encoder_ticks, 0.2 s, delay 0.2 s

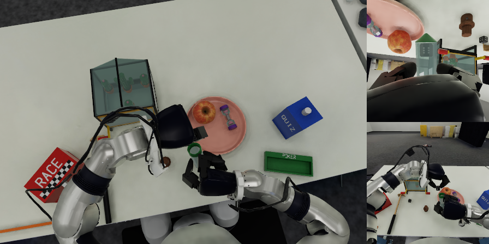R joints -12 -59 41 -33 -101 -14 -26, 268 -46 132, 83 19 -53, -27 96 -7, 33, tips -20 63 131, -21 101 125, -47 35 52. L joints -69 37 -55 17 9 -37 -24, 310 -16 210, 2 -18 -98, -5 -98 18, 18, tips 20 73 130, 16 93 128, 49 36 55. Camera 181 6 755, 30 -5 -95, -18 -98 0
1911,1376,2513,1668,898,1888,1754,33,-20,63,131,-21,101,125,-47,35,52,1267,2472,1421,2241,2151,1622,1780,18,20,73,130,16,93,128,49,36,55

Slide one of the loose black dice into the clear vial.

1911,1376,2513,1668,898,1888,1754,0,-20,63,131,-21,102,125,-47,35,52,1289,2459,1419,2185,2164,1690,1796,0,20,73,130,16,93,128,49,36,55
